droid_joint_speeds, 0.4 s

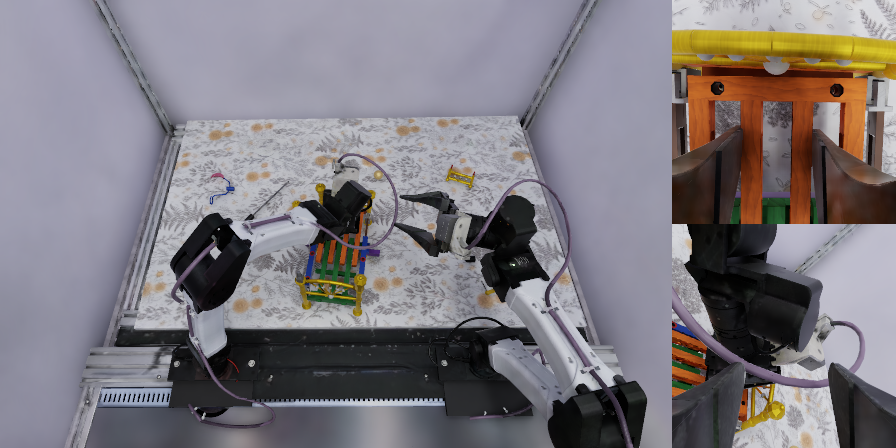R joints 12 48 34 17 -64 -40, 228 -108 301, 23 97 3, 70 -19 69, 53. L joints -49 107 72 -16 -27 -31, 351 9 76, 71 -12 -70, -15 -99 1, 42. Camera -180 10 949, 51 2 -86, 0 -100 -2

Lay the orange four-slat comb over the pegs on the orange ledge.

[0.00, 0.00, 0.00, 0.00, 0.00, 0.00, 0.38, 0.00, 0.03, -0.05, 0.08, 0.00, 0.00, 1.00]
